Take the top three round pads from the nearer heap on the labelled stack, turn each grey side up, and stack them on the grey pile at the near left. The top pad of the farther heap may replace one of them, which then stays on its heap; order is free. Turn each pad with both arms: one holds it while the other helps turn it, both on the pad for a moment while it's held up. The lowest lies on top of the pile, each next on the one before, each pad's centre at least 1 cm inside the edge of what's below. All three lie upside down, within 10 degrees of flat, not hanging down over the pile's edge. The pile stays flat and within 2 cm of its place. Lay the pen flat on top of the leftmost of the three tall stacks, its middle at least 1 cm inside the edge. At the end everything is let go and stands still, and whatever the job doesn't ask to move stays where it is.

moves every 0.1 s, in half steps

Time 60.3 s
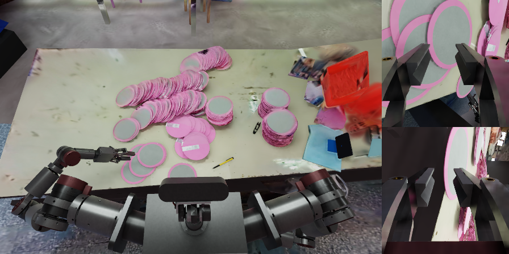C559 R502814344441544568471410533026e618764279 L415797384563572529566431530033e335734300

hold
hold
hold
hold
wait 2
R493504510
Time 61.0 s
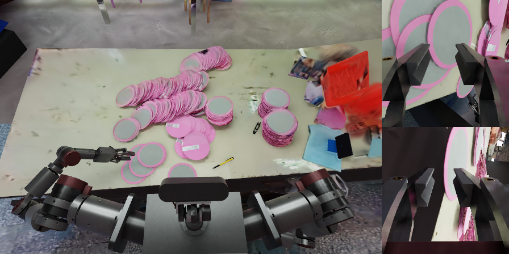C559 R502814344441544568471410533026e618764279 L415797384563572529566431530033e335734300

R487508517
R479508527
R472510529
R477508523e476502502
R485504516e484498495
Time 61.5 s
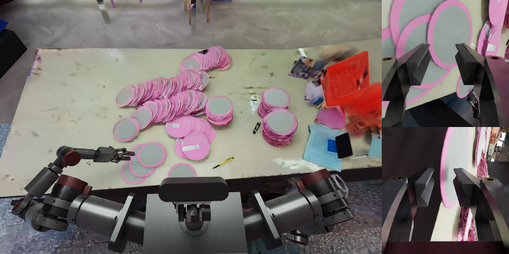C559 R497817350441544568471410533026e612765282 L415797384563572529566431530033e335734300

R492496507500500503488
R496484505502500504488
R499470502505500504486
R500462500506500505493
R501454498510500507489
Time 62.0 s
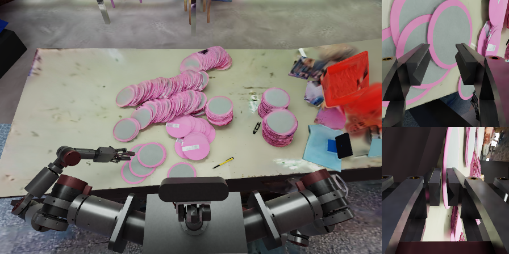C559 R496810351439539569475408530006e612765280 L415797384563572529566431530033e335734300

R501450498511500509493
R502444504501506518500
R503440512490510530500
R505432519478516546500
R510424523469522557500e506492479
